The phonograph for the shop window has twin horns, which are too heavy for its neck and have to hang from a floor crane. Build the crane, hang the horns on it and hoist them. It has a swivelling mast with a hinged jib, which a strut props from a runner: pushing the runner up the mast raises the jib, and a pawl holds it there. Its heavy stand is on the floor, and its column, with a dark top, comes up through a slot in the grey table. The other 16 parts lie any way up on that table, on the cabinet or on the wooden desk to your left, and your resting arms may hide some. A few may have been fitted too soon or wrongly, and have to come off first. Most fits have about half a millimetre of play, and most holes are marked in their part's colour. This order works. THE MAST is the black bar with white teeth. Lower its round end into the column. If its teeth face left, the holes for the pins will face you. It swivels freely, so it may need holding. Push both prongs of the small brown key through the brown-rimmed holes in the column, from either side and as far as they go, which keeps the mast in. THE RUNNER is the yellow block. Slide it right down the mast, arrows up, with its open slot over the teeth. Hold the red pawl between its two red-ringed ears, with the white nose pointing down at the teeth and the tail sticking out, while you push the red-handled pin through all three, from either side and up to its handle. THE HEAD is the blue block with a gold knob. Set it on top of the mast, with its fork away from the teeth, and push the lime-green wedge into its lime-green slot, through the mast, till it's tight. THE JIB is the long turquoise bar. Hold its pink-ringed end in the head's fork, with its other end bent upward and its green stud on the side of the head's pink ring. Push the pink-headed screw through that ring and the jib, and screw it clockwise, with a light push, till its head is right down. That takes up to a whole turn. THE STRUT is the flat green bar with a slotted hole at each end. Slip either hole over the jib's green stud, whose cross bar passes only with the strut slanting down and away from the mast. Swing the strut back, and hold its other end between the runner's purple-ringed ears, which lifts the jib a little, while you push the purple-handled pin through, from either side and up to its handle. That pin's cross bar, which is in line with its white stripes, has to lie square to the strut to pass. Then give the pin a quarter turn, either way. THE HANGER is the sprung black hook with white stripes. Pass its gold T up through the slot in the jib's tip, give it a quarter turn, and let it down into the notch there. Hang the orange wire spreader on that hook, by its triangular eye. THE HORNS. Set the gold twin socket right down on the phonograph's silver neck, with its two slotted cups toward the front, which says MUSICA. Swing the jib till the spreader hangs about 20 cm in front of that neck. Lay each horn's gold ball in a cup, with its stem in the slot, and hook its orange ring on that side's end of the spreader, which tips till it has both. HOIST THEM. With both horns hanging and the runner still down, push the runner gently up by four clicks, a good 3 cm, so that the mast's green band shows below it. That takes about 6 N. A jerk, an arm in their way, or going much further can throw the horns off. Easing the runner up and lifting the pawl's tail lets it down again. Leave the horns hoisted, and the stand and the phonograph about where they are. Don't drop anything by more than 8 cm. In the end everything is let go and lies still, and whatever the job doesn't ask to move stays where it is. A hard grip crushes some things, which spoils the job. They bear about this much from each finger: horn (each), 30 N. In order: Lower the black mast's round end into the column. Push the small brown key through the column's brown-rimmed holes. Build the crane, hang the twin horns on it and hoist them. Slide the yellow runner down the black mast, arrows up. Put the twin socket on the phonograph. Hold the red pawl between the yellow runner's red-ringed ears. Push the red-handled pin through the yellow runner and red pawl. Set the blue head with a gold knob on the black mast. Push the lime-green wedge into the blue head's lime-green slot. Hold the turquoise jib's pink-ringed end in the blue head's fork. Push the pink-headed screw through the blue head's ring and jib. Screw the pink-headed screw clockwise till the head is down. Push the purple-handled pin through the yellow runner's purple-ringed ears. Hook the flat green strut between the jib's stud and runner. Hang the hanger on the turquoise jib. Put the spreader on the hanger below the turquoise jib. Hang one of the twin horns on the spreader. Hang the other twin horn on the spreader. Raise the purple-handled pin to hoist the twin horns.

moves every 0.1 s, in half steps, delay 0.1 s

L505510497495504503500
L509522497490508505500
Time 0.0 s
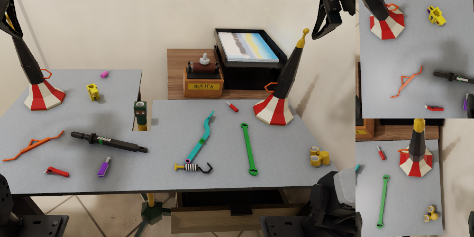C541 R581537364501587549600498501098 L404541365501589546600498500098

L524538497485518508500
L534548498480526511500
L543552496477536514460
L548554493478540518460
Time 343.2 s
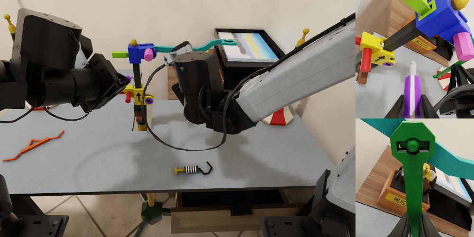C541 R511569381505515599584446504011 L469563358545543578568427501015

R499500510
R497500510502506501490
R497500510500506500490
R499502510500506500490
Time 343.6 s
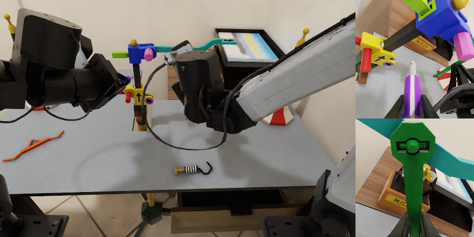C541 R511569381506514599584446503011 L469563358545543578568427501015

R498498508
R499500504
hold
hold
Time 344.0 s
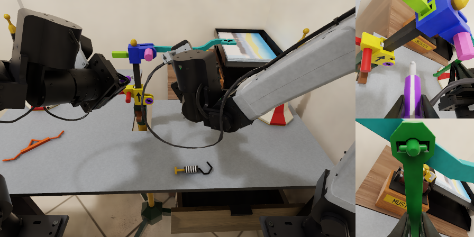C541 R511569382507514599584446502011 L469563358545543578568427501015

hold
hold
hold
R498496499501498504490 L505524504499496502490
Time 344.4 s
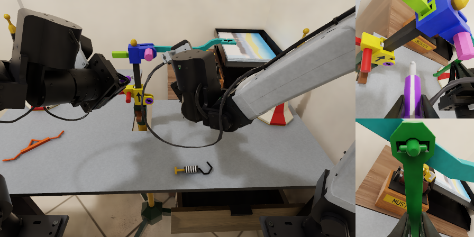C541 R511569382508514599584446501011 L469563358545543578568427501015

R498492499501496504490 L510546507498492506490
R498492499500492508490 L525562516503484503490
R498492499499488510490 L533582522505478504490
R486482498498486520490 L532592518510472501490
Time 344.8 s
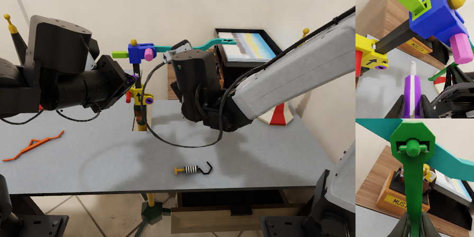C541 R510569383506515599585447503011 L475567361544538581565424500015

R477472493499486531490 L524602511512466502490
R475468493501490532490 L504584501510470501490
R469464491503490538490 L488588490510466501490
R467464490502492542490 L484586483514462494490
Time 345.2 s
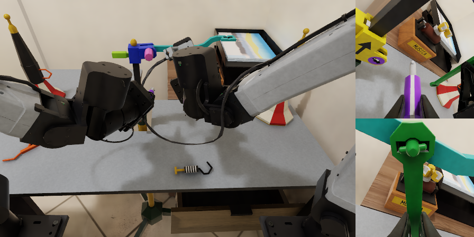C541 R509568383503517598590457505011 L482578363536529589561421501015

R472466490502492536490 L480576482509470498490
R470464487501492540490 L471582477509470498490
R469464485502492542490 L475568472515470486490
R465466485500492548490 L475566486507476496490
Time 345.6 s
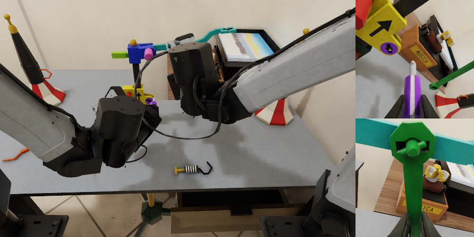C541 R506567382500519598595471505011 L485587360528517594551414500015

R463472485500492550490 L462550508500482506490
R462480487500492550490 L465510525501486502490
R460488488498492548490 L472502529501492502490
R461490490498492548490 L482506520501496504490
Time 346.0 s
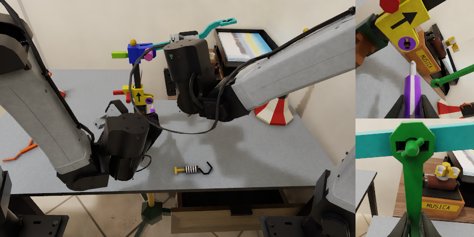C541 R503565381496519598600492505011 L482591363521517596551414504015

R459492492498490548490 L491508508
R461498492496490547490 L498510499500502506490
R461498490496490547490 L496510499500502506490
R464502489497492545490 L496508499500500506490
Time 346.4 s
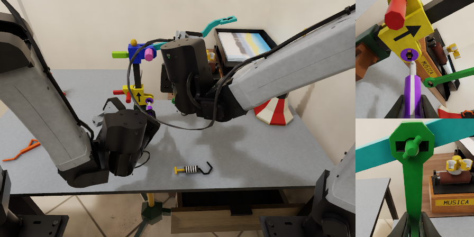C541 R499566381491519598599516506011 L481591364520516597550414504015

R465504490498492543490 L494510498498500508490
R472508490496492534490 L494508498498500506490
R481504494498494522490 L496506499
R490498497498496512490 L496504499
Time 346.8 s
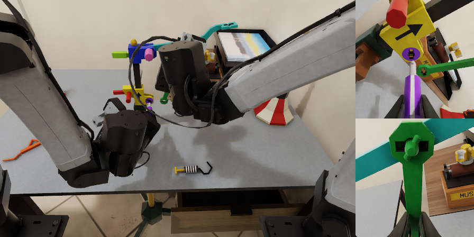C541 R497566381489518598595531505011 L481591364520517596552415504015

R495496503500498506490 L496504499
R498494501 L496504499
R494494500 L496504499
R494494498 L496504499
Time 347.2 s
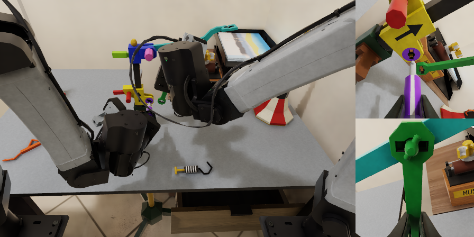C541 R497567381488518598594533505011 L481591364520517596552415504015

R494494498 L496504499
R494494498
R494494498
R494494498
R494494498
R496494499
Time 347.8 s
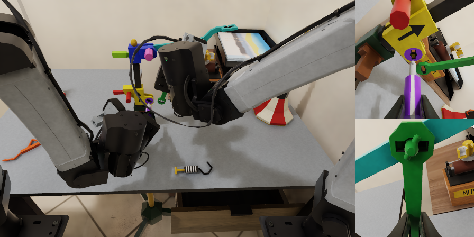C541 R496566381488518598594533505011 L480592364520517596553415504015

R496496499
R496496499
hold
hold
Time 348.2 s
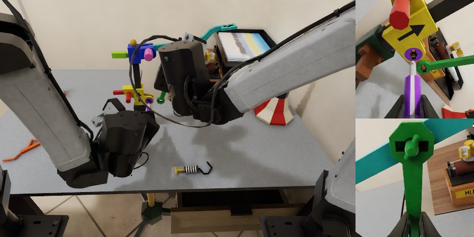C541 R496566381487518598594533506011 L480592364520517596553415504015

hold
R498490499503498505490
R496484499503496511490
R496492499500496506490
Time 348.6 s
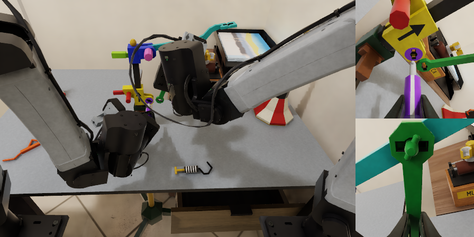C541 R495565381486517598593536507011 L480592364520517596553415504015

R499500498
hold
hold
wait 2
R499502498499500504490
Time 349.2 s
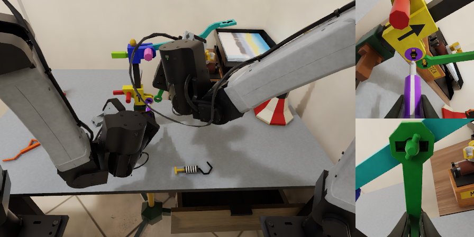C541 R495565381485517597593537508011 L480592364520517596553415504015

R496506499498498506490
R492510498497498510490
R488514497496498513490
R486518498495500515490
R496514499495502509490
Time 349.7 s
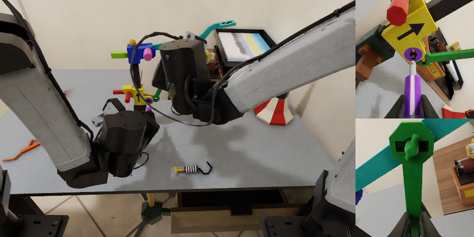C541 R494565381483517597590543508011 L480592364520517596553415504015

R504508501496504505490
R504508501
R504508501
R502506501
